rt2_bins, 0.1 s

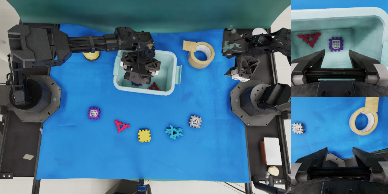R 104 -294 190, 5 21 -98, 98 -18 1, 60. L 102 39 74, -24 16 -96, 19 97 11, 60. Camera -158 20 819, 21 -2 -98, 1 -100 2

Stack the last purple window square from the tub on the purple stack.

0 128 128 128 128 128 128 0 129 127 120 123 124 128 0
